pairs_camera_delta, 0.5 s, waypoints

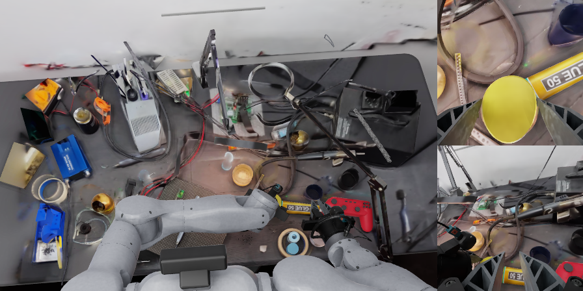R 272 160 1144, -16 -53 83, 98 -1 19, 15. L 166 187 1321, 25 4 97, 81 53 -23, 63. Camera 1335, 0 -39 -92

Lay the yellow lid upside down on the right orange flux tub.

R: position x=-1 y=+0 z=+0 grip=+1 | L: position x=+0 y=-10 z=-23 rotation rx=-0.4 ry=+0.1 rz=+0.0 grip=+15
